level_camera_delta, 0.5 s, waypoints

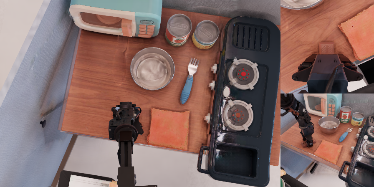R -33 975 94, 0 100 0, 77 0 -64, 46. Camera 992, 0 98 18, 100 0 0

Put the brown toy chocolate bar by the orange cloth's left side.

R499440497499500500506
